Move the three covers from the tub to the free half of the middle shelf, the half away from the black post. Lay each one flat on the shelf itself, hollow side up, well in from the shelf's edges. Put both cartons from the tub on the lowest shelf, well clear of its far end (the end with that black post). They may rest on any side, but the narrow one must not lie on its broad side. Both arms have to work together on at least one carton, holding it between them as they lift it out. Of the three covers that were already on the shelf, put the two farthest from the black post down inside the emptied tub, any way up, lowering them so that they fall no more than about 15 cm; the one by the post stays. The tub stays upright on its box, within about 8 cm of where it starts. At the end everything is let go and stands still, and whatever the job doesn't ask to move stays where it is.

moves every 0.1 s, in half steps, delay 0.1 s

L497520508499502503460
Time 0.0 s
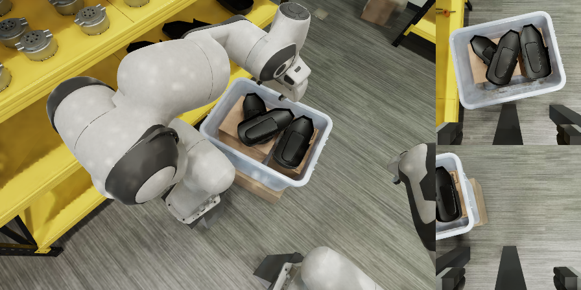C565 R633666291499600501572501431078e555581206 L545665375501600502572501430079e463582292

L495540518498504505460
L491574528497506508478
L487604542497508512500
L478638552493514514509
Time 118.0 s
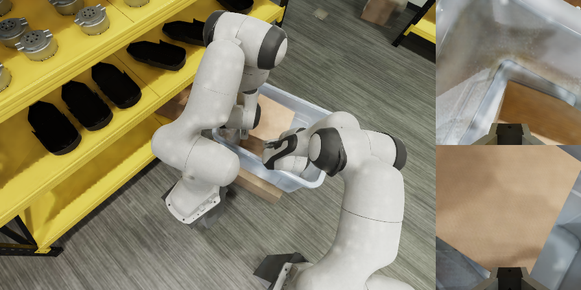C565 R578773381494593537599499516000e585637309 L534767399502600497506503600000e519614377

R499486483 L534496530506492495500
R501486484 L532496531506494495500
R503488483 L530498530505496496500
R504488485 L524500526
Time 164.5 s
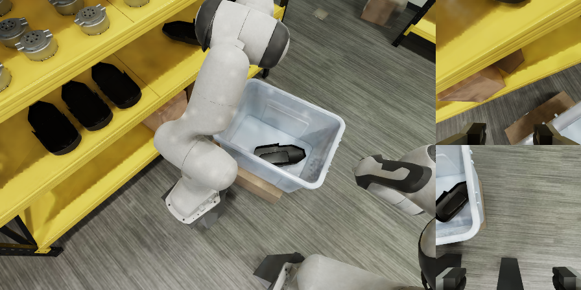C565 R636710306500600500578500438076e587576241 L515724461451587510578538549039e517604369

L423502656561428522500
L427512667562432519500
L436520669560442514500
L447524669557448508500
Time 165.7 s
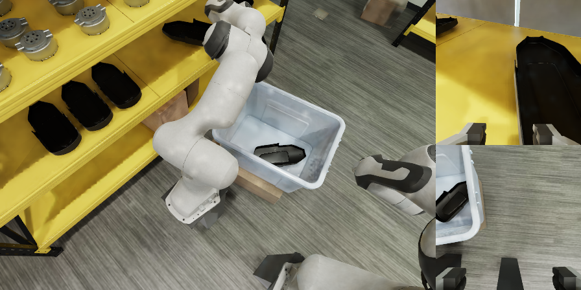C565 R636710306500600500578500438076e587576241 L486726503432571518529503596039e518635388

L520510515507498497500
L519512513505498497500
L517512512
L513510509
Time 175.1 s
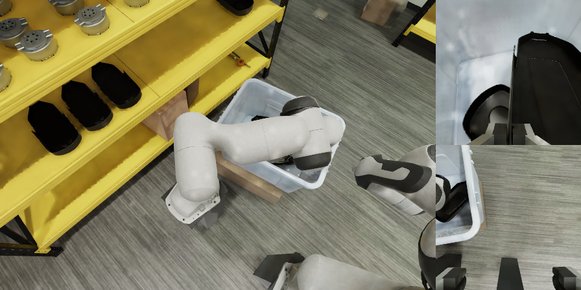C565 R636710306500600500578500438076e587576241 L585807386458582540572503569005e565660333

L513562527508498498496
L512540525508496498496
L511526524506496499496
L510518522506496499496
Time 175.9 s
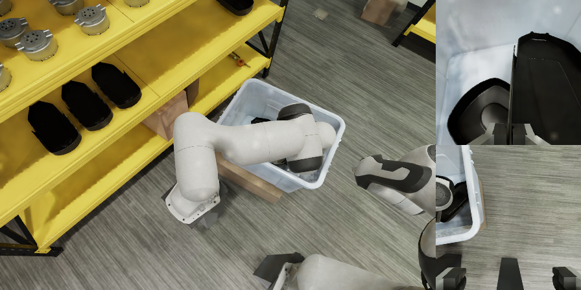C565 R636710306500600500578500438076e587576241 L586814389458581541571502570005e564670334

L511508510
L510500506
L507494506
L504492503
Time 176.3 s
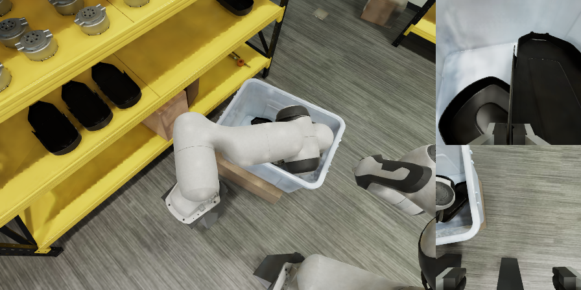C565 R636710306500600500578500438076e587576241 L587815390458581542571501570005e564672334

L500492500
L498494496
L498494496
L497494495
L498496496
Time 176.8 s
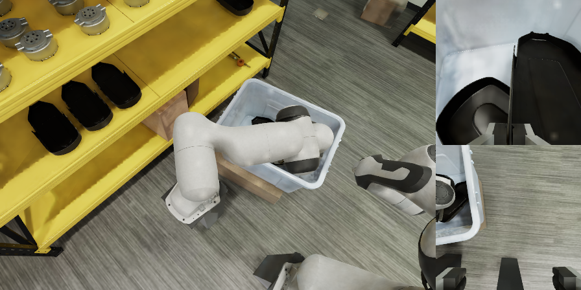C565 R636710306500600500578500438076e587576241 L587815390459581542571500570005e564672334

L496496497
L495496498
L495496498
L495496498
L495496498
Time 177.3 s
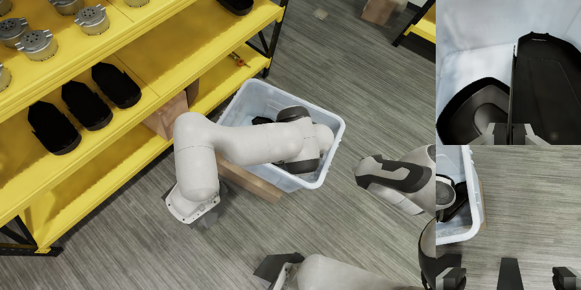C565 R636710306500600500578500438076e587576241 L587815390458580542572500570005e564672334

L497496499
L499496498
L501496497
L502496499
L502496499
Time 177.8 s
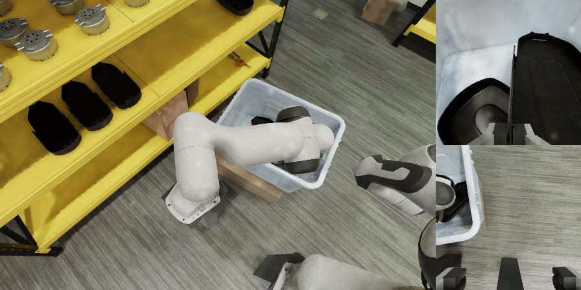C565 R636710306500600500578500438076e587576241 L587815390458580542571500570005e564672334

hold
hold
hold
hold
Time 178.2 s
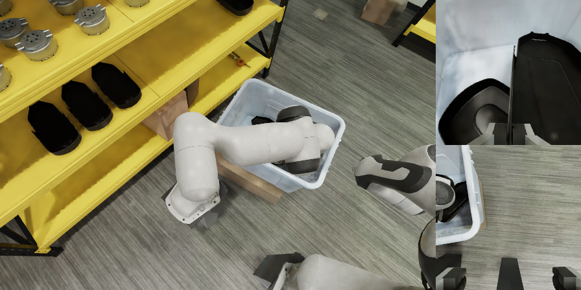C565 R636710306500600500578500438076e587576241 L587814390458580542571500570005e564671334

hold
L500502500499500498535
L500502500499500498535
L500502500499500498528
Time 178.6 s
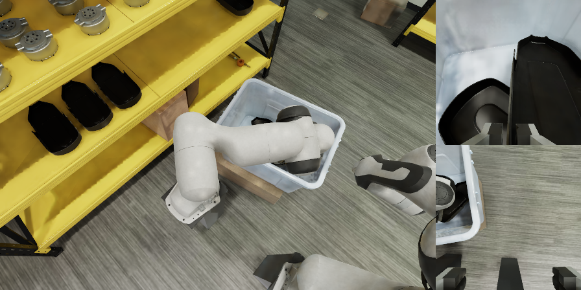C565 R636710306500600500578500438076e587576241 L587814390458581542571500570036e564671334

L500502500498500501507
hold
hold
hold
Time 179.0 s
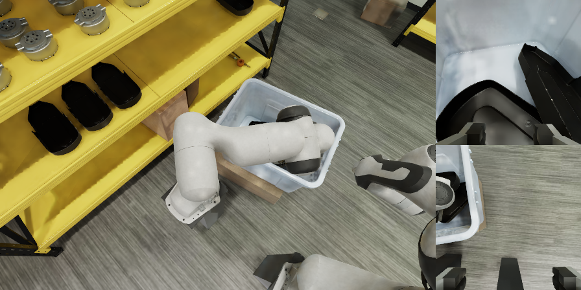C565 R636710306500600500578500438076e587576241 L587814390459581542571500570040e564671334

hold
hold
L509490491
L516476483
L526452475
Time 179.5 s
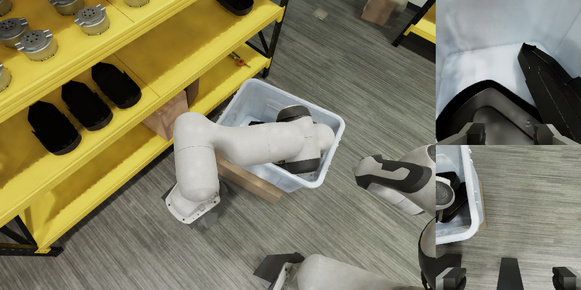C565 R636710306500600500578500438076e587576241 L588814390459581542571500570040e564670333

L528430467
L515398475498498505500
L500376487497498508500
L485352496494496510500
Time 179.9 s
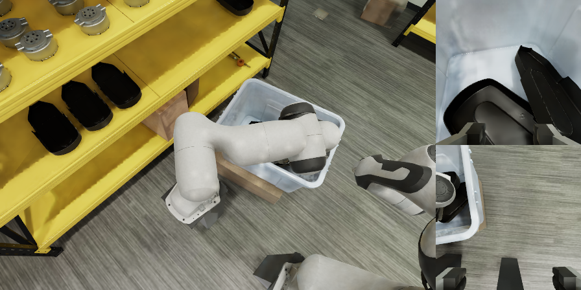C565 R636710306500600500578500438076e587576241 L592803387458581542570500571040e565660332

L478334504489496510500
L472320507486494507500
L470314507485494505500
L466312503481492502500
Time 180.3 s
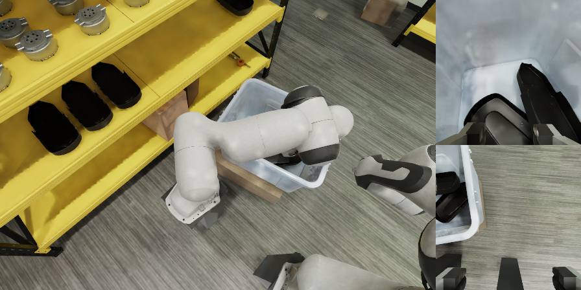C565 R636710306500600500578500438076e587576241 L590776389454581536568506573040e562636333

L460316495478492500500
L449324476473490499500
L437332457469488499500
L433344448466486498500
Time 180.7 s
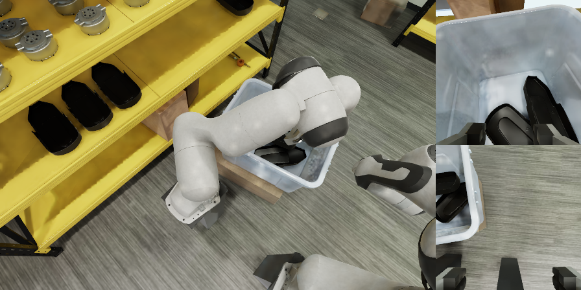C565 R636710306500600500578500438076e587576241 L585754389452584526564513576040e553616334

L434352445467486496500
L442370452471486494500
L449386458474486492500
L460412468479488492500
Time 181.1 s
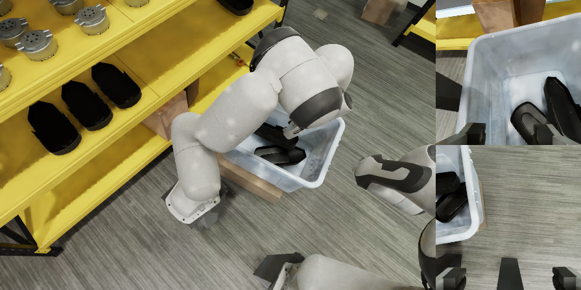C565 R636710306500600500578500438076e587576241 L576734381452587509557523579040e539598335

L470432474483490492500
L483458484488494494500
L494478492494498496500
L501492497
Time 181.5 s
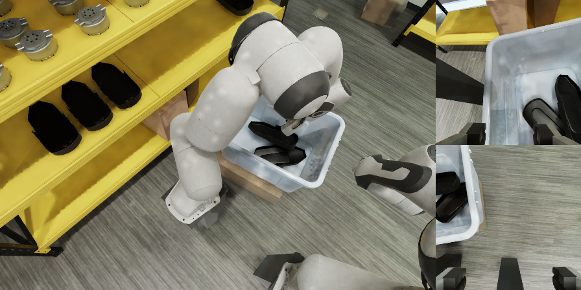C565 R636710306500600500578500438076e587576241 L572725378454589501554527580040e530590334

L504498500
L505498502
L506498504
L506498504
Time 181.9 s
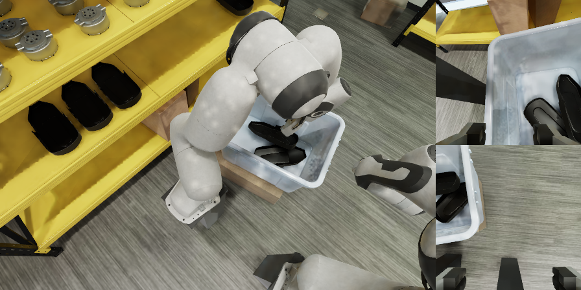C565 R636710306500600500578500438076e587576241 L572725377454589501554527580040e529590334

L505498506
L505496506
L506496504
L506498504
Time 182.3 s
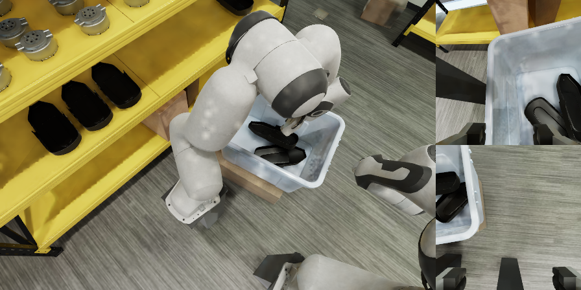C565 R636710306500600500578500438076e587576241 L572725378454589501554527579040e529590334

L505498502
hold
hold
hold
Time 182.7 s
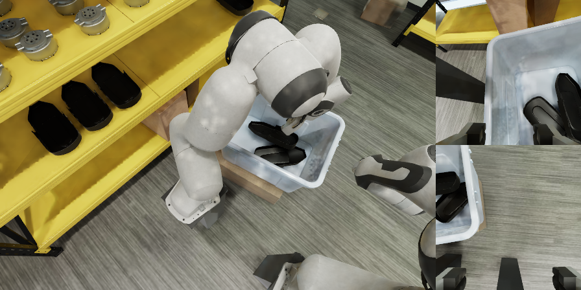C565 R636710306500600500578500438076e587576241 L573725378455589501555527579040e529590334

hold
hold
hold
hold
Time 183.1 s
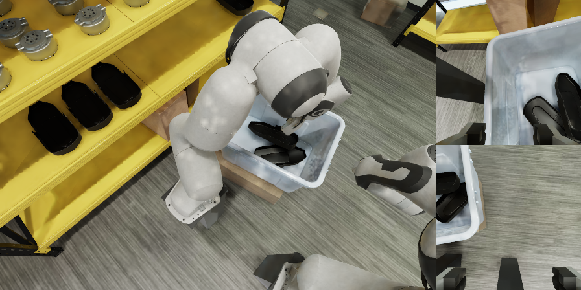C565 R636710306500600500578500438076e587576241 L572725378455589501555527579040e529590334

hold
hold
hold
hold
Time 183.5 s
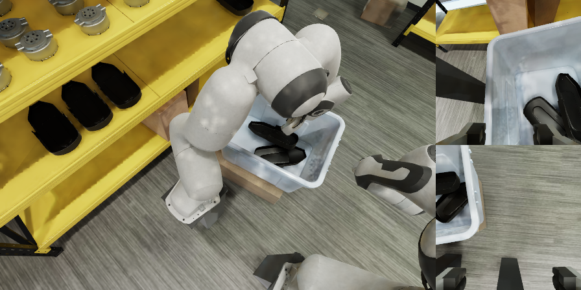C565 R636710306500600500578500438076e587576241 L572725378454589501554527579040e529590334

hold
hold
hold
hold
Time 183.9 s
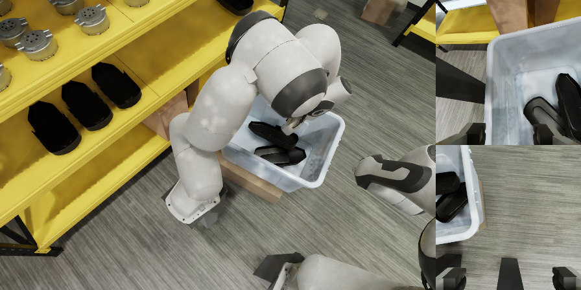C565 R636710306500600500578500438076e587576241 L572725378454589501554527579040e529590334

done
